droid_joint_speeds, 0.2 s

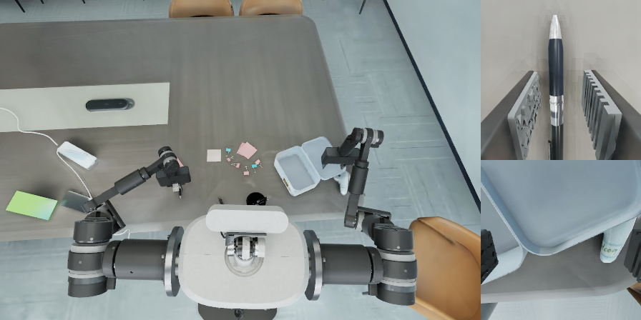R joints -69 75 100 -107 14 129 -6, 489 -422 150, 3 0 -100, 0 -100 0, 80. L joints -110 -68 145 -107 -39 102 109, 404 309 30, -16 -4 -99, -20 98 0, 27. Camera -109 20 1345, 46 -1 -89, 2 -100 2

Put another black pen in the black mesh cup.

[0.00, 0.00, 0.00, 0.00, 0.00, 0.00, 0.00, 0.00, 0.06, 0.01, 0.00, 0.04, 0.05, -0.07, 0.04, 0.66]
